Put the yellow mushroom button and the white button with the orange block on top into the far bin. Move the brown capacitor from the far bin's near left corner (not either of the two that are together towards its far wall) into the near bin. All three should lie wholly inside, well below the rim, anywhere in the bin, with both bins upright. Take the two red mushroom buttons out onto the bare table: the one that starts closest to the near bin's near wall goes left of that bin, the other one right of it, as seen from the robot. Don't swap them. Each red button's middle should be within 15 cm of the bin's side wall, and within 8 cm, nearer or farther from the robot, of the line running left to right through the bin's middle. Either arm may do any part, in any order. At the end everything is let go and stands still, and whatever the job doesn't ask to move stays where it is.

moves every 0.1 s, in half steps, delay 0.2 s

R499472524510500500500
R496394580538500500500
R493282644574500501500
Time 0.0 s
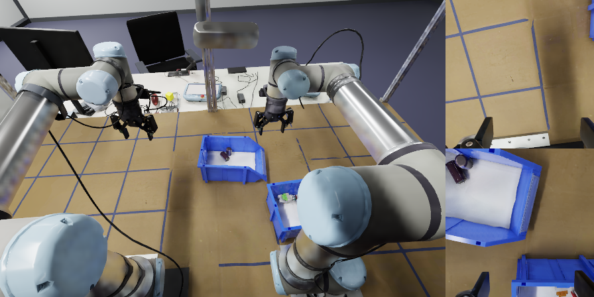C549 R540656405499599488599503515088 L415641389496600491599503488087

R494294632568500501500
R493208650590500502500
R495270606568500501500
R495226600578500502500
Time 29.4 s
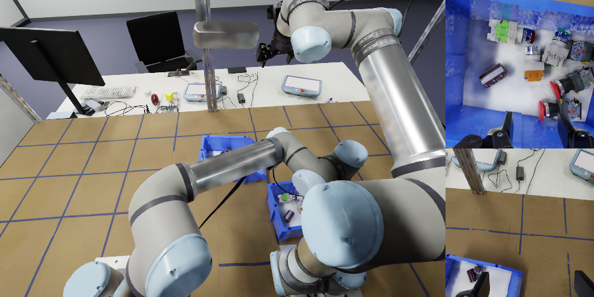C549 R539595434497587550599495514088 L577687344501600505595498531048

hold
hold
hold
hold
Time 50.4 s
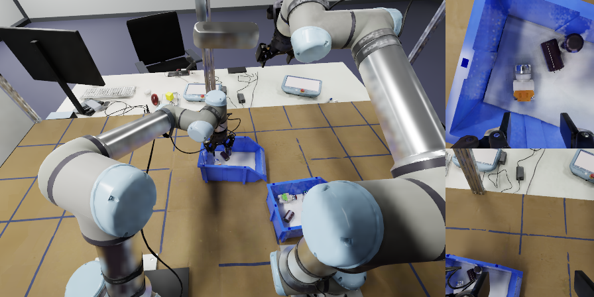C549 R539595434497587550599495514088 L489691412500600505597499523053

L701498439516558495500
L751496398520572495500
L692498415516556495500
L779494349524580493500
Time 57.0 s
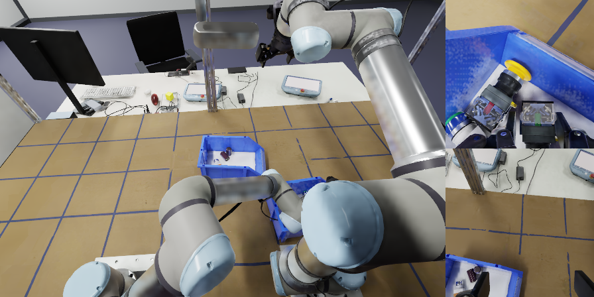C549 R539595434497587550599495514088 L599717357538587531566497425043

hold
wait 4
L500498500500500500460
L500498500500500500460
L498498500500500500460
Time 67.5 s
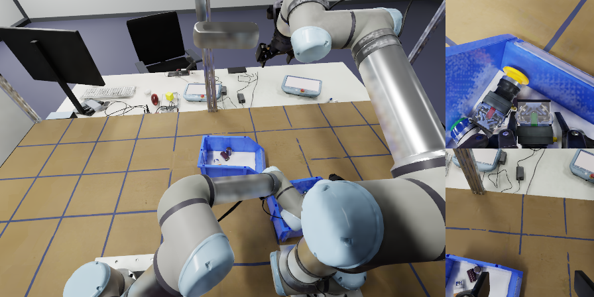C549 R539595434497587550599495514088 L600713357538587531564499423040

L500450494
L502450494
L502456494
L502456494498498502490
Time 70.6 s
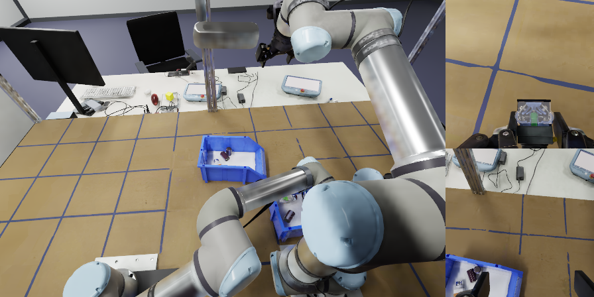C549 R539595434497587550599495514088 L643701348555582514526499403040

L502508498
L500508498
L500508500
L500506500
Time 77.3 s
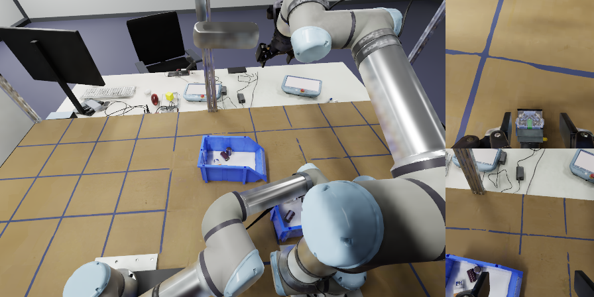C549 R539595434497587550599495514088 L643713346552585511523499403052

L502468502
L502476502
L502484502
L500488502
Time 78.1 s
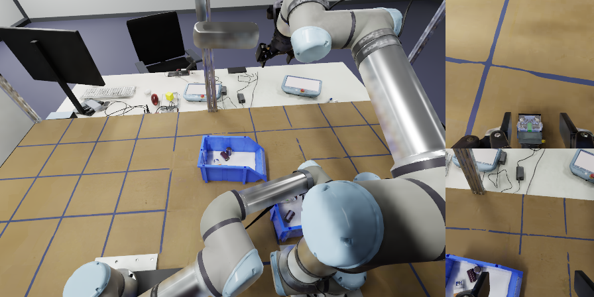C549 R539595434497587550599495514088 L643707347554583512523499403052

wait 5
L496502500498500502500
L484500505496500506500
L463498510489500514500
L439494515483502523500
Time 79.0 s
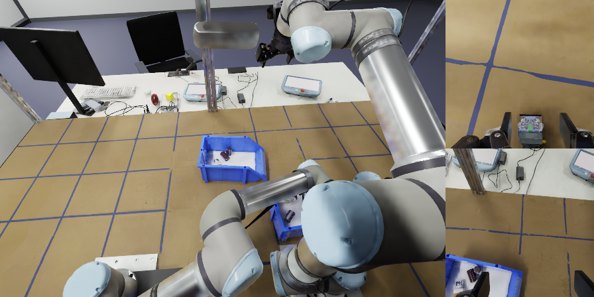C549 R539595434497587550599495514088 L643707347554583512523499403052

L411486520478502533500
L385480521472502541500
L361470518466502544500
L343458513462502548500
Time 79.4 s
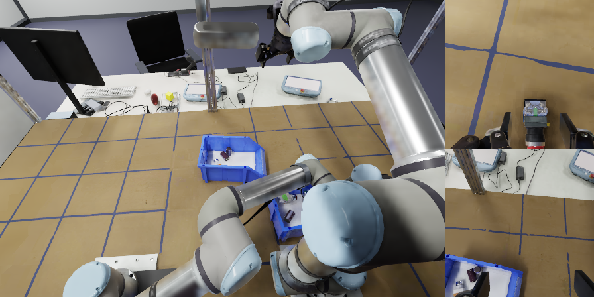C549 R539595434497587550599495514088 L637706349547588507523495403052

L330446506458502548500
L322436498456500548500
L322428490454498546500
L331424482456498542500
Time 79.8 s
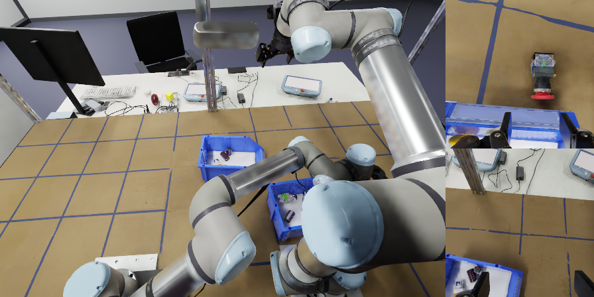C549 R539595434497587550599495514088 L619702351529596493524485404052

L347426479460498536500
L373432478467498528500
L405446482475498521500
L439464487483498513500
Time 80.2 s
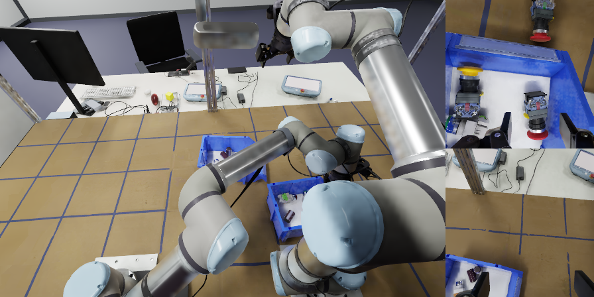C549 R539595434497587550599495514088 L599694349511596475528473408052

L464478492490498508500
L482488495494500504500
L490494498
L496498498
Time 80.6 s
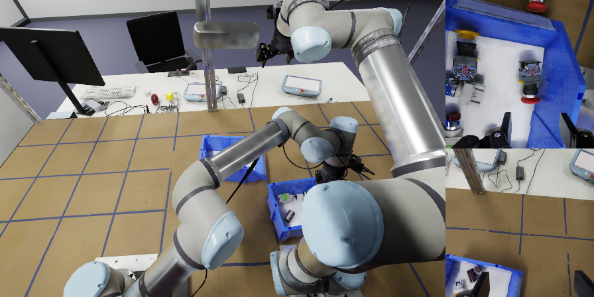C549 R539595434497587550599495514088 L590689348505594467531467411052

hold
hold
hold
hold
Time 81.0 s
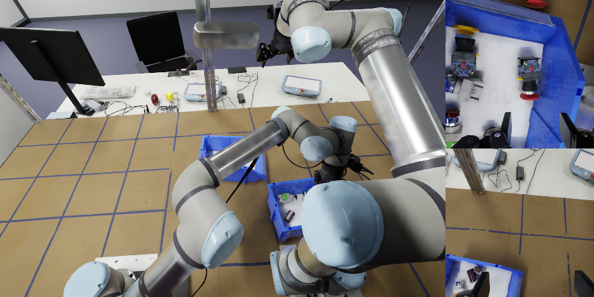C549 R539595434497587550599495514088 L589688347505594466531466411052

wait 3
L500512496498498500482
L500524494496498498482
L500536490494498498482
L500542490494498496490
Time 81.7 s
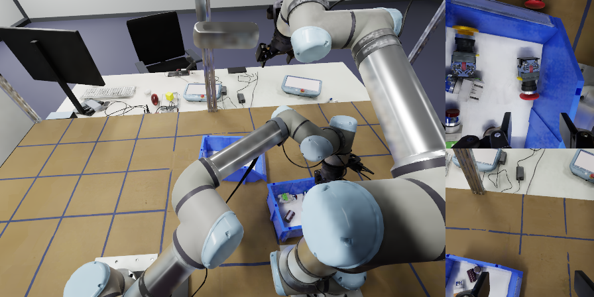C549 R539595434497587550599495514088 L589688347505594466531466411052

L500544490492498496494
L501546488492498496500
L499548488492498496500
L499544488492498496500
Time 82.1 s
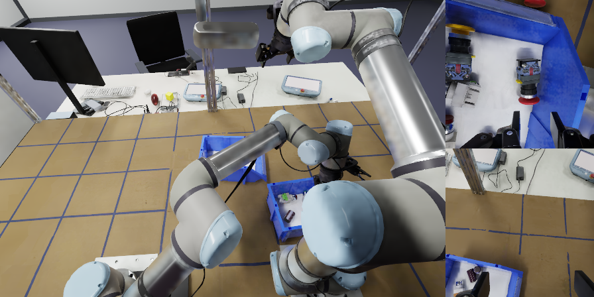C549 R539595434497587550599495514088 L589693346506593464531464412034

L499544488492498496500
L501544488492500496500
L501546488490500494500
L501544488490500494500
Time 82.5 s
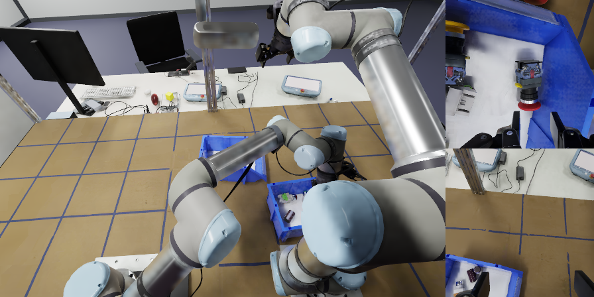C549 R539595434497587550599495514088 L589699345508592461531460414034

L501544486490500496500
L501542486490498496500
L501540484490500498500
L501540484490500498500
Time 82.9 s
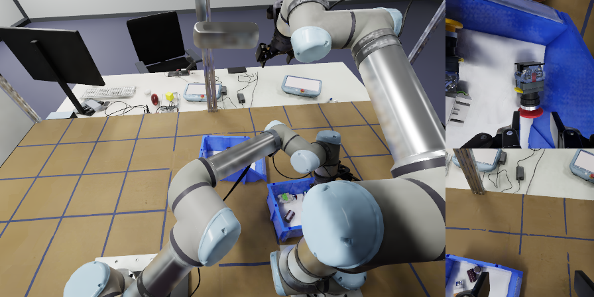C549 R539595434497587550599495514088 L590704343511590457530456415034

L501540486490500498500
L501540486490500500500
L501538488492500500500
L500534490492500500500
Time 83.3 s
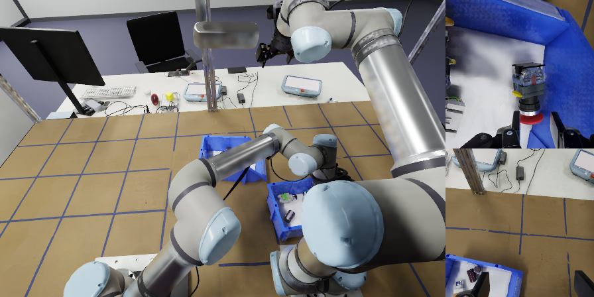C549 R539595434497587550599495514088 L590707341512588454530452417034

L500532490492500500500
L500528492494500500500
L500526492494500500500
L500522494
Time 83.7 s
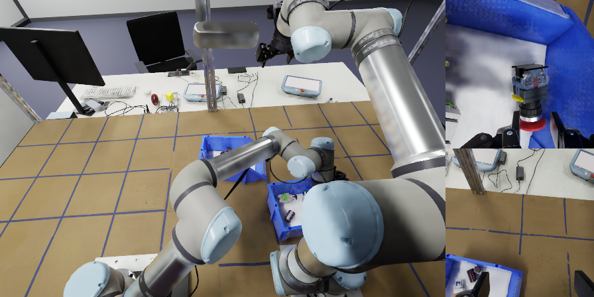C549 R539595434497587550599495514088 L590711340512586451530450419034

L498522494
L498520494
L498520494
L498518494
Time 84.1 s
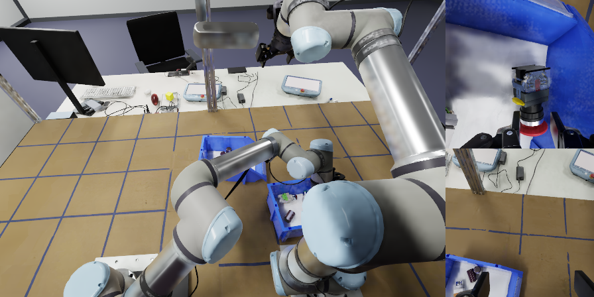C549 R539595434497587550599495514088 L590713339513585450529448420034

L500518494
L500516492
L500516492
L500516492
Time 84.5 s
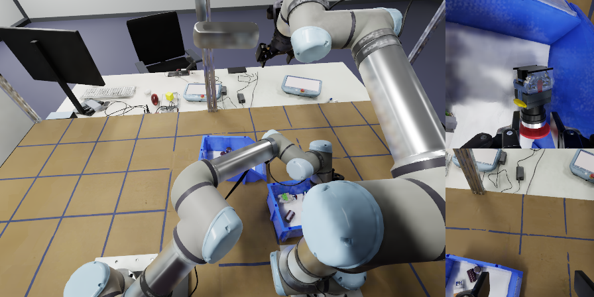C549 R539595434497587550599495514088 L590714339513585449529448420034

L500516494
L500516494
L498516494
L498516494
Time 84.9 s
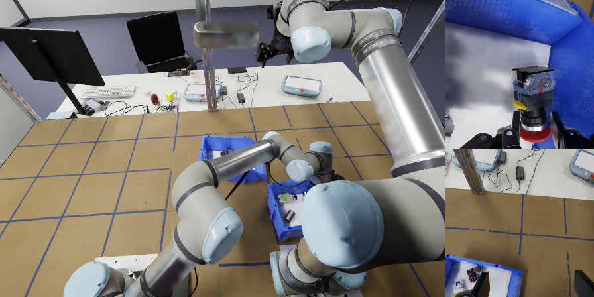C549 R539595434497587550599495514088 L591715339513585449529448420034

L498514492
L500514492
L500514492
L500512494
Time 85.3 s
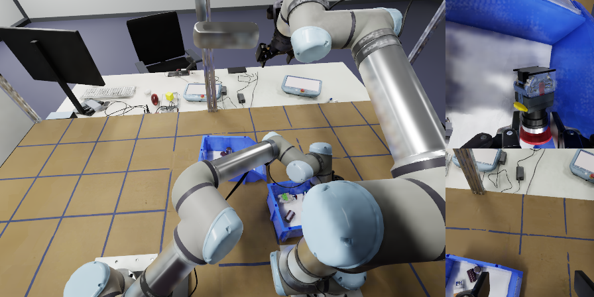C549 R539595434497587550599495514088 L591716338513585449529448420034

L498512496
L498510496
L498510496
L498508496
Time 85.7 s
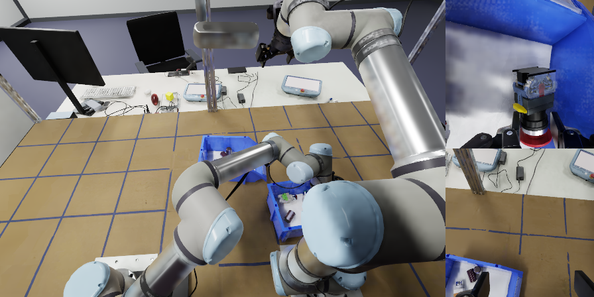C549 R539595434497587550599495514088 L591717338513585449529448420034

L500506498
hold
hold
hold
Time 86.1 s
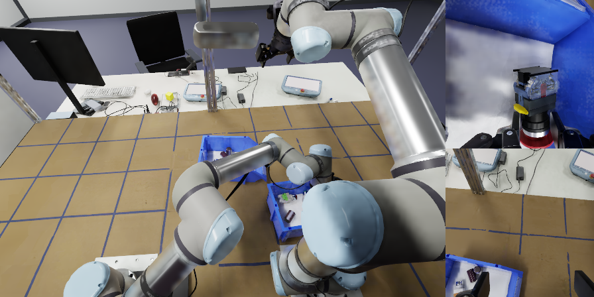C549 R539595434497587550599495514088 L591718337513585449529448420034

hold
hold
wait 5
L498500500498500498466
L498500500498500498466
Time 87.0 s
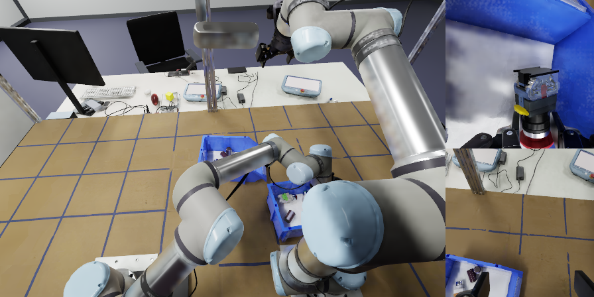C549 R539595434497587550599495514088 L591718337512585449530448420034

L498500500498500500466
hold
L500494504500500500470
L500492506500500500470
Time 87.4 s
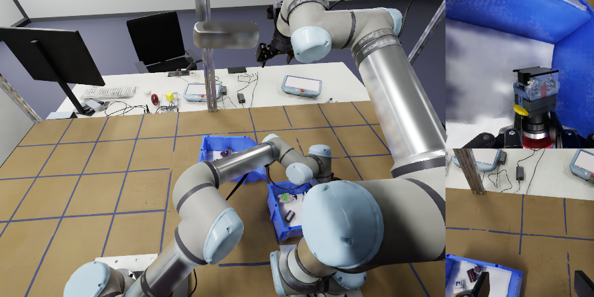C549 R539595434497587550599495514088 L591718337513585448529447420030

L497482512502500500470
L497474516
L495464520504500500490
L497462520
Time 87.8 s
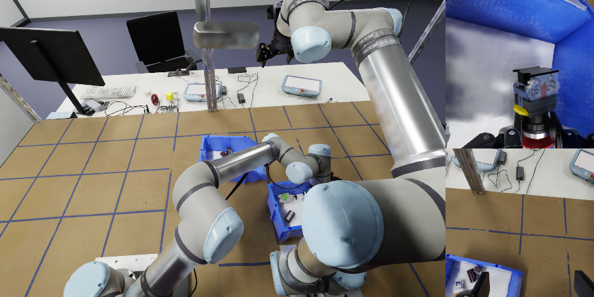C549 R539595434497587550599495514088 L590717338513585448529447421030

L497458520506500500490
L497456518508500502490
L497454516510500502490
L497452516512500503490
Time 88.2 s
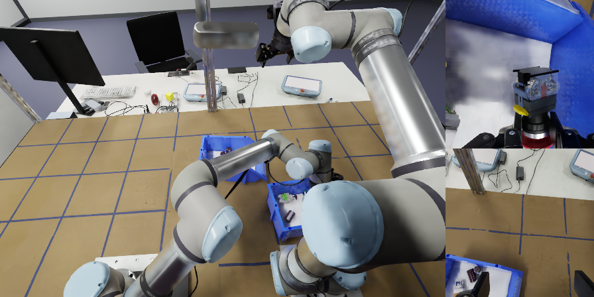C549 R539595434497587550599495514088 L590713340513585449529448420030

L499450514514500503490
L499450514514500503490
L499454512512500503490
L499454512512500503490
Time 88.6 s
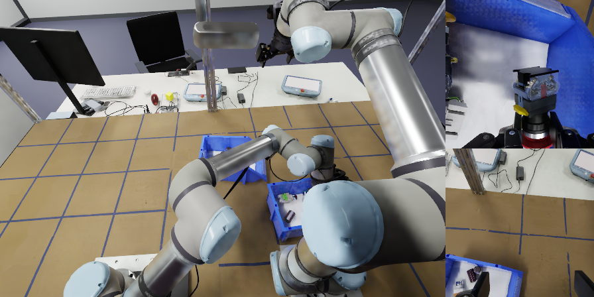C549 R539595434497587550599495514088 L589708342512588453530452418030

L500454510510500502490
L502454510510500502490
L502464506508500502490
L502474504
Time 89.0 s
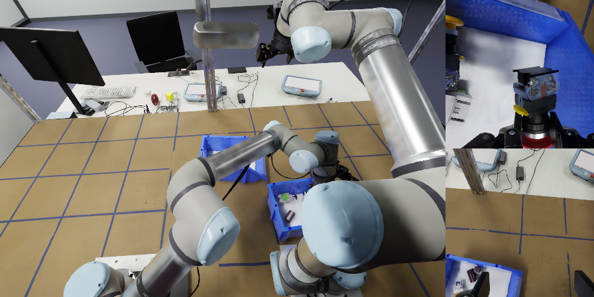C549 R539595434497587550599495514088 L589703344511590457531456416030

L502484502
L502490500
L502494500
L502496498
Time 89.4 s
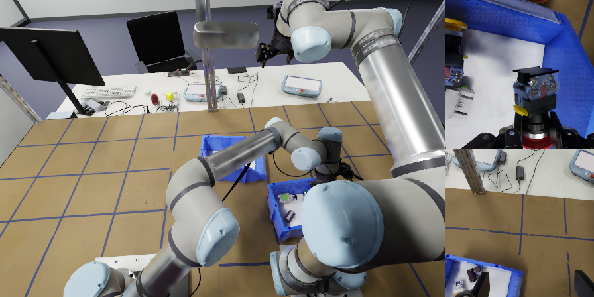C549 R539595434497587550599495514088 L589700344510591459531458414030

hold
hold
hold
hold
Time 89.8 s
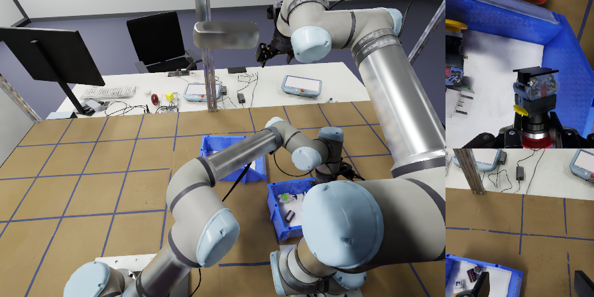C549 R539595434497587550599495514088 L589699344510591460531459414030

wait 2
L494498504
L479488511500496500490
L455476520502490500490
L426460531502484500490
L394446537504480502490
L364438538506474502490
L336434534506470502490
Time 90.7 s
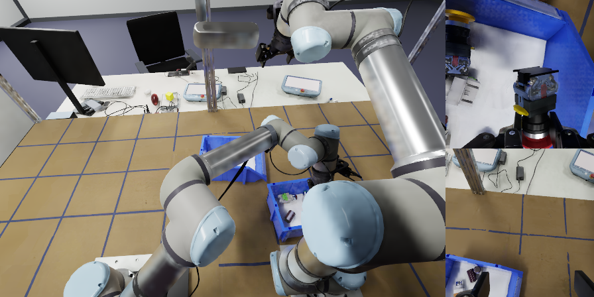C549 R539595434497587550599495514088 L585696346511591461534459415030

L313436525506468502490
L293442512506466502490
L282454498506464504490
L281468484506464504490
